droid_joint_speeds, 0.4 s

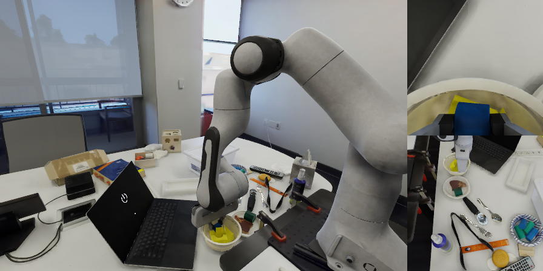R joints 20 50 3 -136 22 180 50, 376 129 49, -11 0 -99, -9 -100 1, 30. Camera -84 572 651, 74 -58 -34, -61 -79 3

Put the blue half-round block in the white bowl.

[0.01, 0.00, 0.00, 0.00, 0.04, 0.00, -0.03, 0.65]
